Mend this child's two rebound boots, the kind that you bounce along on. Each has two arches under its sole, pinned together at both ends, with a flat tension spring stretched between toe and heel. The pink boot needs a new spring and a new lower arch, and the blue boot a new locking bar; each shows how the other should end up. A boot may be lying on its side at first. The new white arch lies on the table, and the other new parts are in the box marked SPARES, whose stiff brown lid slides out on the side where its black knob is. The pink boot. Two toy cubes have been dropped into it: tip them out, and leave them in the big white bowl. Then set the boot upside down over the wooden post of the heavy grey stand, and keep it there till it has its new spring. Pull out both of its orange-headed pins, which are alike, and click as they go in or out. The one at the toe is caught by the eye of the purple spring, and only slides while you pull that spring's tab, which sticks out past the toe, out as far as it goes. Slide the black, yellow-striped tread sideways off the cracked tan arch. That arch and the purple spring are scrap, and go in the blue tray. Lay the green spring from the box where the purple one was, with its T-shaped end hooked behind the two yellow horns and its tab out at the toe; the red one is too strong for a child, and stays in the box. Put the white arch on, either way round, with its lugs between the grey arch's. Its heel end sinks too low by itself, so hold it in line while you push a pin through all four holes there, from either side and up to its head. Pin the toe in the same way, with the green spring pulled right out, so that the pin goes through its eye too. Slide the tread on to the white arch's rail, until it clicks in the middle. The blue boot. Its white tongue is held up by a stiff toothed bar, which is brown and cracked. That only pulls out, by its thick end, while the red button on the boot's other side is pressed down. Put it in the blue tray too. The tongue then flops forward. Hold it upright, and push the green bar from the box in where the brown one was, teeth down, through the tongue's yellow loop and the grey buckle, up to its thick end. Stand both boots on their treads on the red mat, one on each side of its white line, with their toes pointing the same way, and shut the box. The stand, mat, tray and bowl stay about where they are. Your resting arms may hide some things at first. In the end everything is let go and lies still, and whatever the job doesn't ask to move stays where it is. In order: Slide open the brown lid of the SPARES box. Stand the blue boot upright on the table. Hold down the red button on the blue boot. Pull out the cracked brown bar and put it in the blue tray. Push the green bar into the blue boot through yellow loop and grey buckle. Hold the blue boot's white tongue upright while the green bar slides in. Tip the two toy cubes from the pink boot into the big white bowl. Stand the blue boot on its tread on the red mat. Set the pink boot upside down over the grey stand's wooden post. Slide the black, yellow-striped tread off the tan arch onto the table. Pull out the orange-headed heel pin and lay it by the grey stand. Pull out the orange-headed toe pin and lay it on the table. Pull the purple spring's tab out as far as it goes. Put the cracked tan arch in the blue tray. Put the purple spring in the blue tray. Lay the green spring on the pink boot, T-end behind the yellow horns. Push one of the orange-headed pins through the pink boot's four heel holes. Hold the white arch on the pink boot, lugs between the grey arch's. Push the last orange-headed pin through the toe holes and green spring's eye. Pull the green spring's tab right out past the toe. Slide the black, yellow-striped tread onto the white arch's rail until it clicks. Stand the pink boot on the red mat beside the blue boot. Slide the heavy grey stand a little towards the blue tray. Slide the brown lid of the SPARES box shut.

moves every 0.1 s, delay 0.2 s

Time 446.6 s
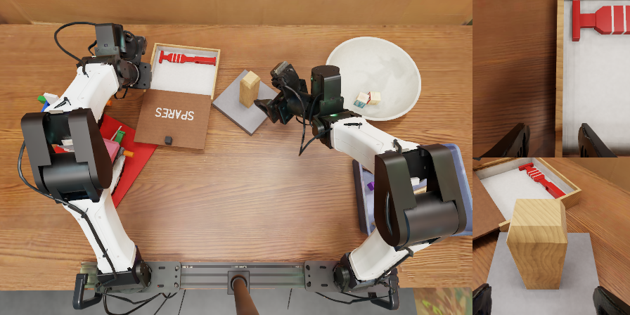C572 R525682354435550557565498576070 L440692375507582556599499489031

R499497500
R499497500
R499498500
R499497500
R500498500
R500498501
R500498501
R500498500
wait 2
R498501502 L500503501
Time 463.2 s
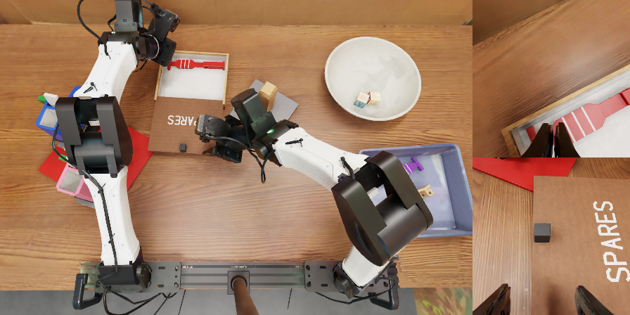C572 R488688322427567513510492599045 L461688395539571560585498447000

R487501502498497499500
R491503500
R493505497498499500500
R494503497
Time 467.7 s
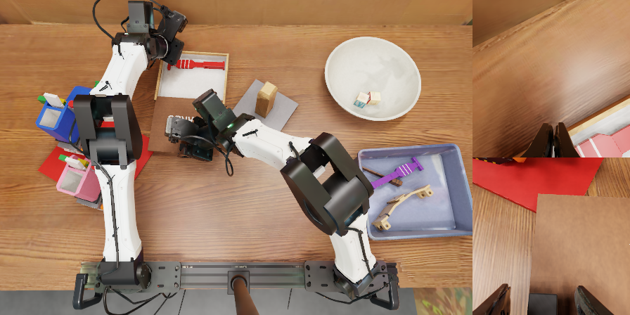C572 R470699324429570505504497600045 L464696402539570560585499447000

hold
hold
R501500499500500500460
R501500499500500500460
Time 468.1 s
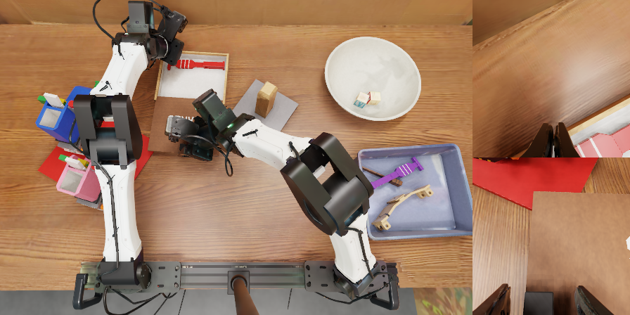C572 R471699324429570506505497600045 L464696401538570560585499447000

R501500499500500500479
R501500499500500500483
R501500499500500500483
R501501499500500500483
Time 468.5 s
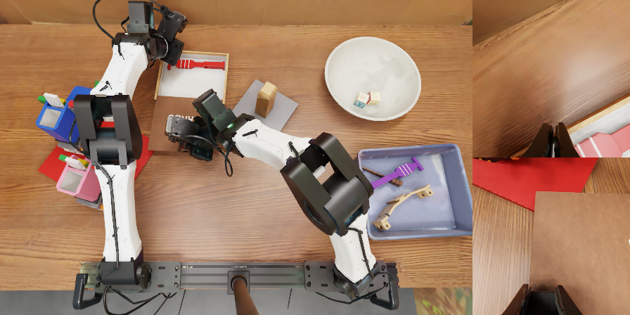C572 R470699324429570506505497600018 L464696401538570560585499447000

L499514494497500500500
L498528488493500501500
L498531486492499501500
L497535485491499501500
L496541483490499502500
L496540485490499502500
L496539486491499502500
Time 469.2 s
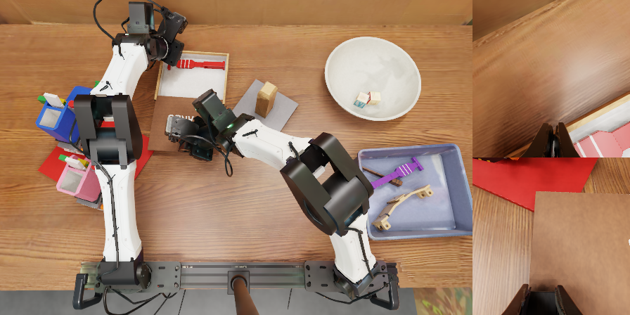C572 R470699324429570506505497600018 L464697401538571559585498447000

R505491510503502500490 L497538487491499501500
R509482522506505501490 L497538486491499501500
R511476528508507502490 L497538486491499501500
R510486533506504501490 L497538486491499502500
R511497538504502500490 L497538486491499502500
R510496548504502500490 L497537487491499501500
R509497554504503500490 L497537486491499501500
R508496553504503500490 L497537486491499501500
R508496552504503500490 L497537486491499502500
R509496552504503500490 L497537486491499502500
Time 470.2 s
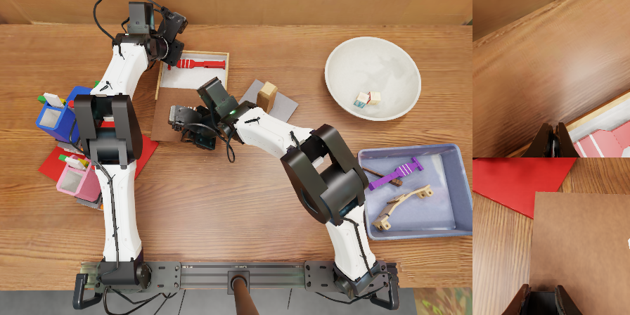C572 R472699332429570506504497600018 L464697401538571559585498447000

R510496551504503500490 L497537486491499501500
R510496551504503500490 L497537486491499501500
R510496551504503500490 L497538486491499502500
R511497550504503500490 L497537486491499502500
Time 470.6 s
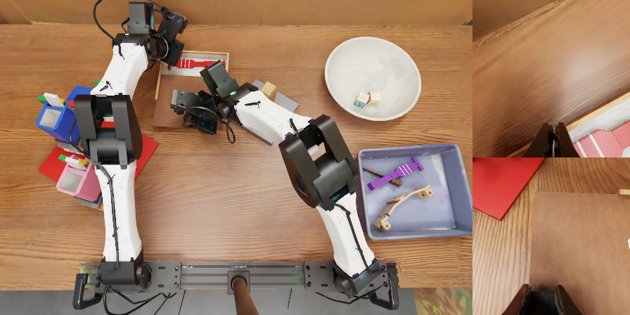C572 R473699343429570506504497600018 L464697401538571559585498447000

R511497548504503500490 L497537486491499501500
R511497540504503500490 L497537486491499501500
R512498536504503500490 L497538486491499501500
R512498534504504499490 L497537486491499502500
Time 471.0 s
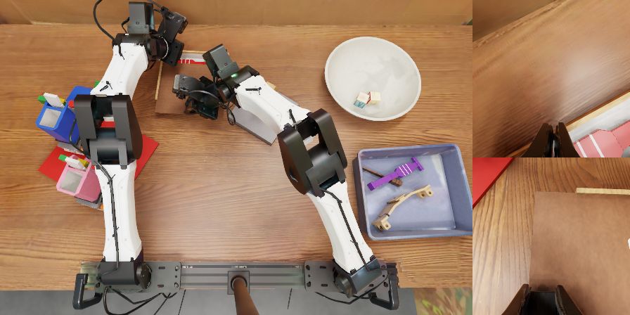C572 R473699353429570506505496600018 L464697401538571559585498447000

R512499533504504499490 L497537486491499502500
R513499531504504499490 L497537486491499501500
R513499530504504499490 L497537486491499501500
R513499527504504499490 L497537486491499501500
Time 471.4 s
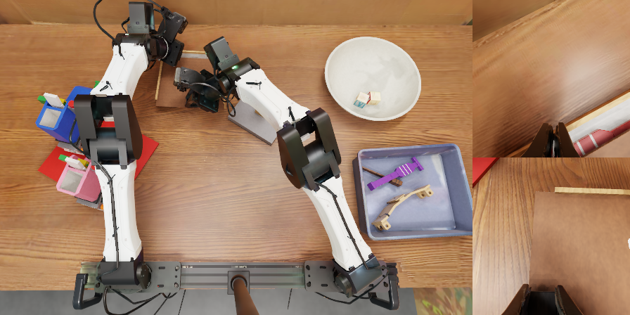C572 R473699358429570506505496600018 L464697401538571559585498447000

R512500525503504499490 L497537486491499502500
R511500524502504498490 L497537486491499502500
R509499522502504498490 L497537486491499501500
R507498519503504498490 L497537486491499501500
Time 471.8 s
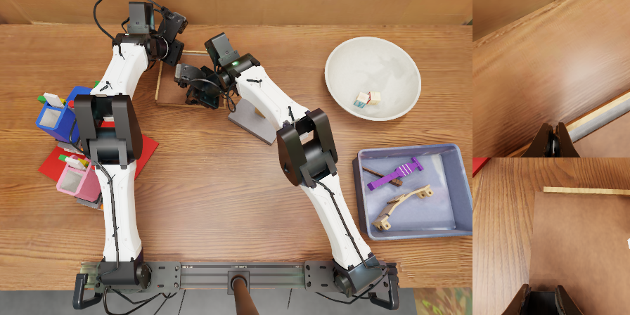C572 R474699361429570506505496600018 L464697401538571559585498447000

R507498516503504498490 L497537486491499501500
R507499515503504498490 L497537486491499502500
R507499515503504499490 L497537486491499502500
R507499514503504499490 L497538486491499501500
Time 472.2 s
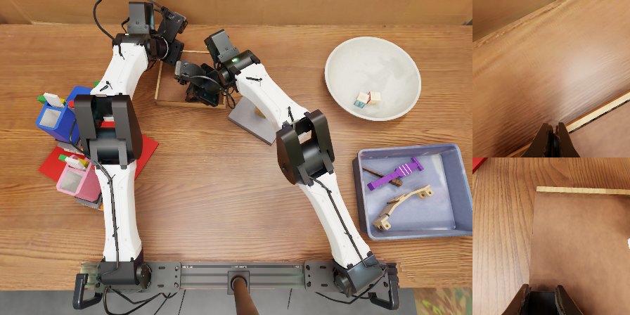C572 R474698362429570506505497600018 L464697401538571559585498447000

R507499514503504498490 L497537486491499501500
R507499514503504498490 L497537486491499501500
R507498514503503499490 L497537486491499502500
R507498512503503499490 L497537486491499502500
R507499512503503499490 L497537486491499501500
R507499512503503499490 L497538486491499501500
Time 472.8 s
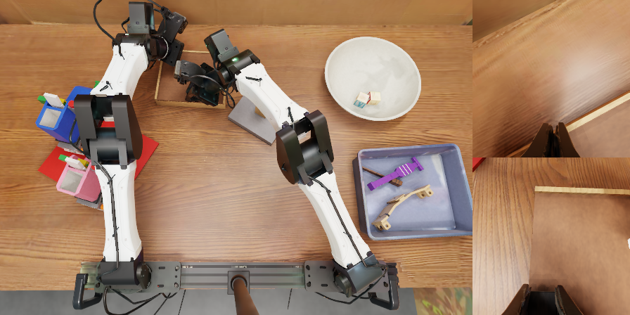C572 R473698362429570506505497600018 L464697401538571559585498447000

R504503505501501499490 L499525491494500501500
R501507499499500499490 L500513496498502501500
R499504498 L501499500501502500500
R498502497500499500490 L502485504504502499500
R497500497 L503475507506501499500
R497500496500499500527 L504461509508502498500
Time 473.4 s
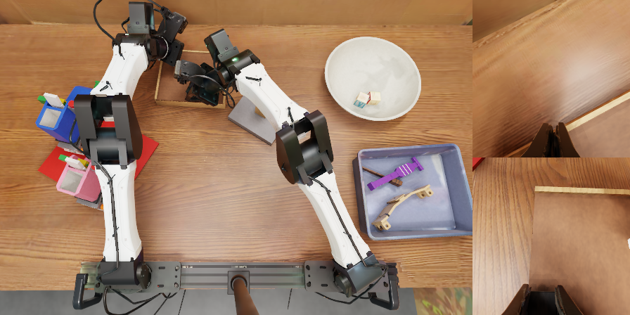C572 R473699363429570506505497600018 L464697401538571560585498447000

R497499495499499500527 L505447512511502498500
R496499493498498501520 L506434515514502497500
R497485489498496504500 L497419512515502498500
R494486485497495504500 L497425509513502498500
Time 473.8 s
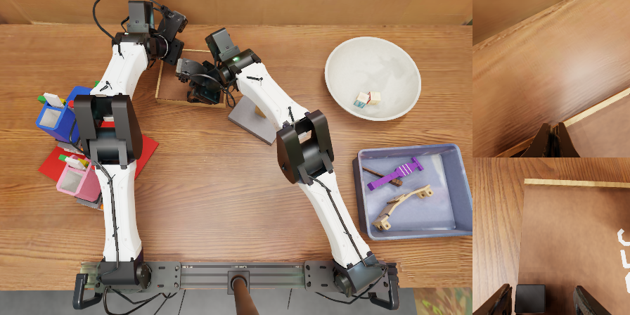C572 R476699366432572512509493599044 L464694402538570561585499447000

R498476485497494505500 L490411506514501499500
R498476485498494505500 L492417507514501499500
R496476486498494505500 L493425507514501500500
R492462486500493507500 L490428496512501500500
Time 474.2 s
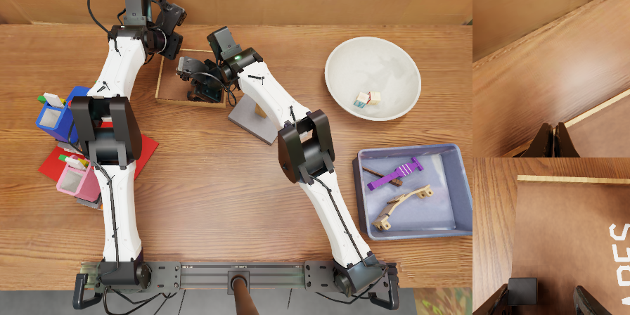C572 R477699366432573512510493599044 L464688402539569561585499447000

R491450487502493508500 L487430482508501500500
R492440487503493508500 L487446473501501500500
R493436486503492508500 L489462473497500501500
R492441486504492508500 L494476480498501500500
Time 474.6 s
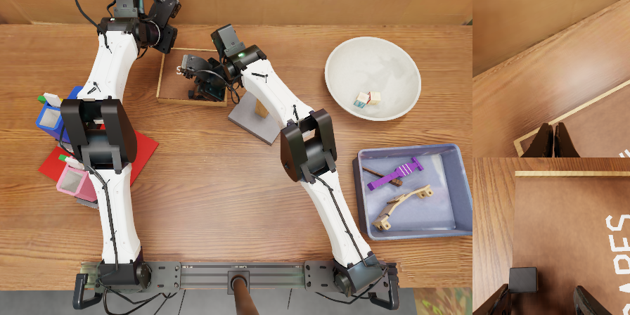C572 R479697367433573512511494599044 L462679399538569562585499448000

R494446485503492508500 L497481489
R496453481501491507500 L498476495504501500500
R496457480501491507500 L497469499506501501500
R494457482502491507500 L498469499507501501500
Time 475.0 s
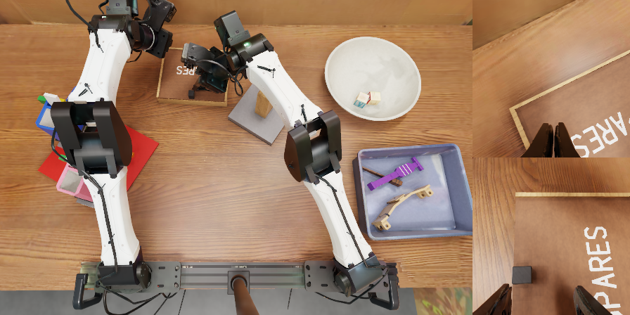C572 R481688368432572514512492599044 L460679393538574556586495449000

R493459480501491507500 L497469500507501501500
R493465478499492507500 L497468500507501501500
R494468478498492506500 L497467502507501501500
R496471476496492505500 L497473502506501500500
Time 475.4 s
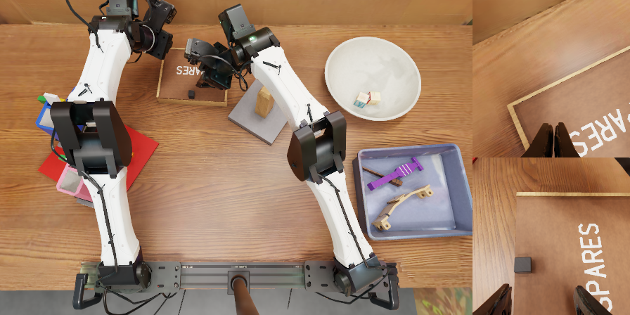C572 R483683368433573515512491599044 L460679392538574555586495449000

R496475476495492504500 L498485501504501500500
R494474478496493505500 L499496501
R490479481497492506500 L501502501
R489485479496492506500 L502503500
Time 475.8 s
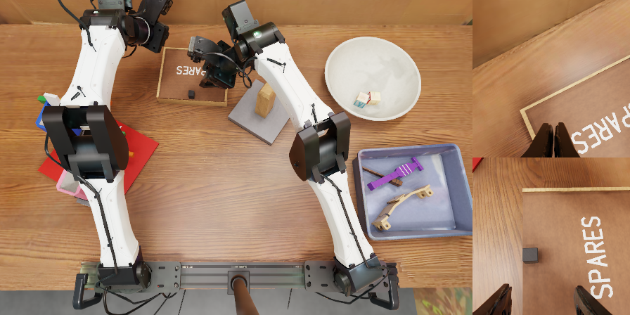C572 R486680367434574513512493599044 L459671393537571560585499448000

R487486482498492507500 L502503500
R487492481497492506500 L501503500
R488494479496492505500 L501503500
R489493478495492505500 L501503500
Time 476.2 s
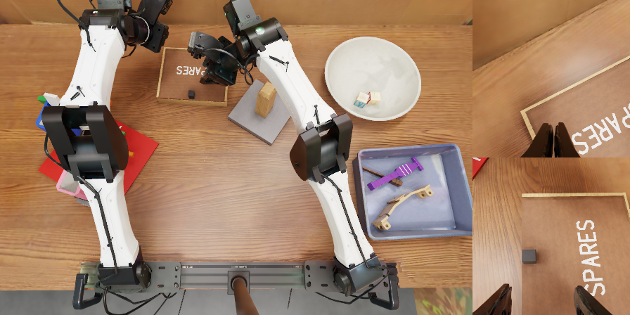C572 R487677367434574514512492599044 L459671393538571560585499448000

R489492480496493505500 L500503500
R491490485497494505500 L500503500
R493489489499496504500 L500503500
R494489493500497503500 L500503500
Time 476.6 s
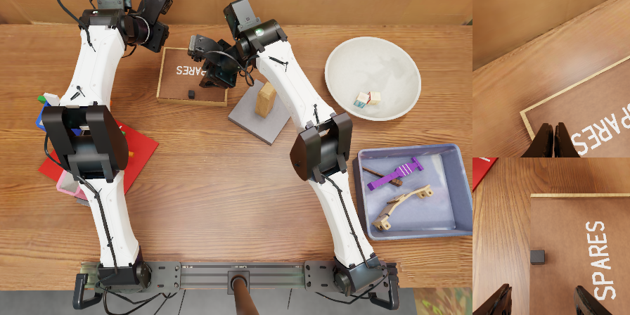C572 R486678365432573509509496599044 L459671393538570560585499447000

R495491496 L500503500
R495495499 L500503500
R497497500 L500503500
R499497502 L500503500
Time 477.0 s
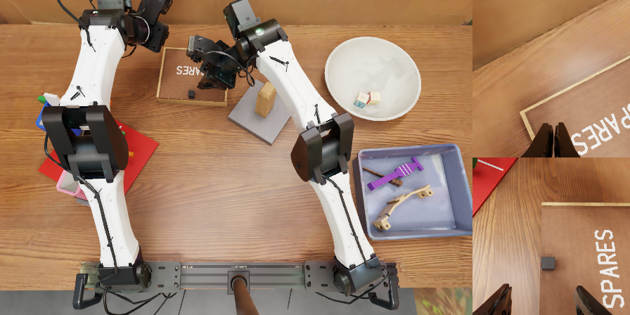C572 R485677362430571506506498600044 L459671393538570560585499447000

R500499502 L500503500
R500501502 L500503500
R501503502 L500503500
R501503502 L500503500
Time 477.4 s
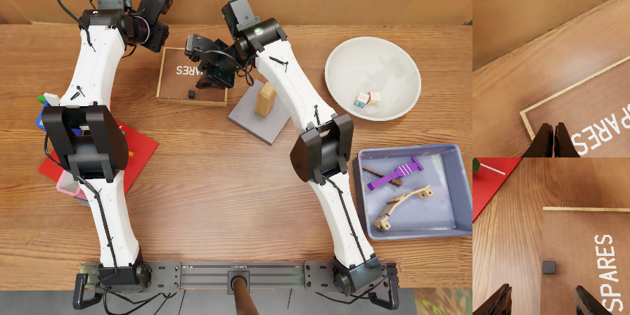C572 R484675362429570506506497600044 L459671393538570560585499447000

R501504501 L500503500
R501506500 L500502500
R501506501 L500502500
R501506500 L500502500
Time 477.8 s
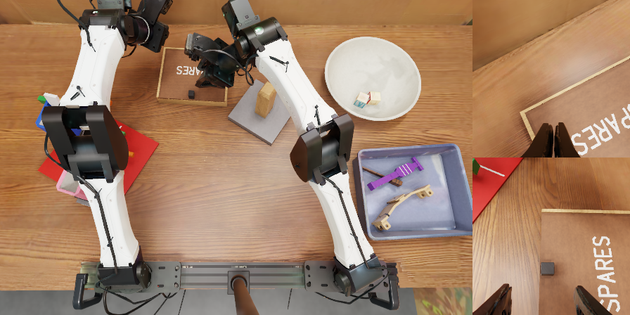C572 R484674363429570507506496600044 L459671393538570560585499447000

R501506501 L500502500
R501506501 L500502500
R501506501 L500502500
R501505501 L500502500499500500540
R501505501 L500502500499500500540
R501505501 L500502500500500500540
R501505501 L500501500500500500540
R500505501 L500501500500500500540
R500504500 L500501500500500500529
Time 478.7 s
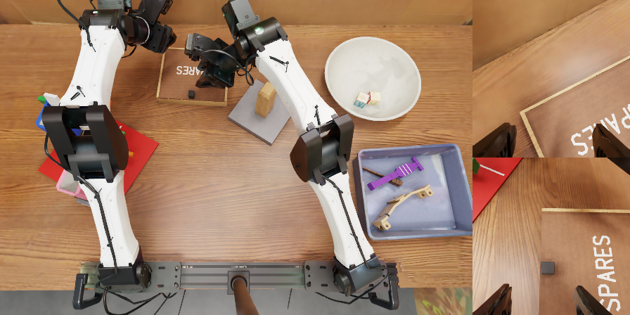C572 R484674363429570507506496600044 L459671393538570560585499447058

L500501500500500500514
L500501500500500500505
hold
hold
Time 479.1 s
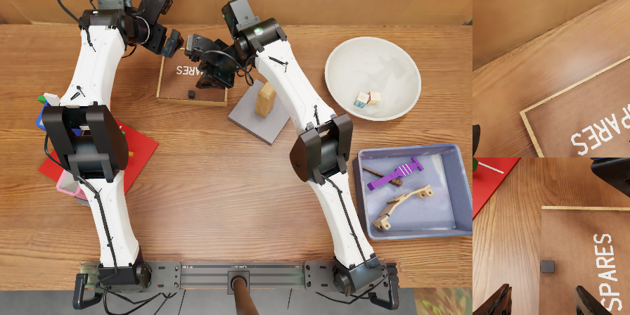C572 R484675363430571507506496600044 L459671393538570560585499447097

hold
hold
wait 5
R500498500
R500497500
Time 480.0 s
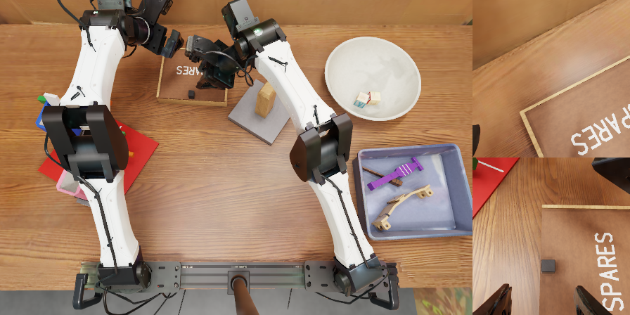C572 R484676363430571507506497600044 L459671393538570560585498447097

R500497500
R500497500
R500497500
R500497500
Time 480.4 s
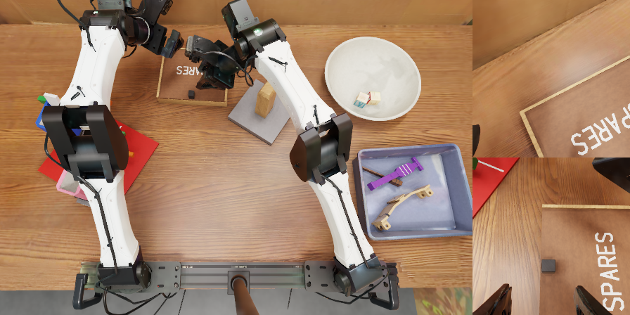C572 R484676362430571506506497600044 L459671393538571560585498447097

R500497500
R500497500
R500498500
R500498500
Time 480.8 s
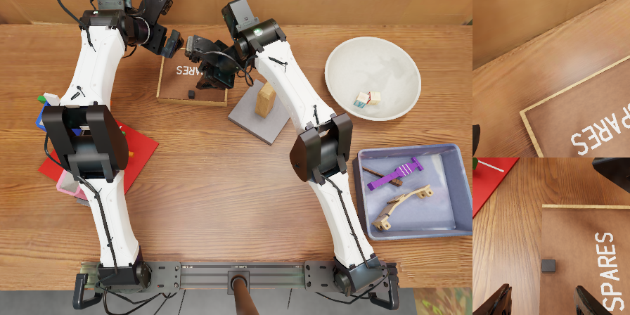C572 R484676362430571506506497600044 L459671393538571560585498447097

R500497500
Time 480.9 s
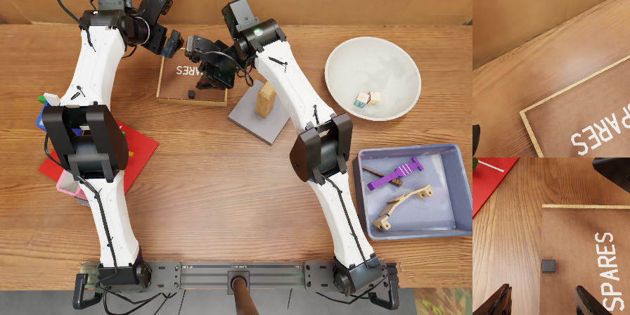C572 R484676362430571506506497600044 L459671393538571560585498447097

done
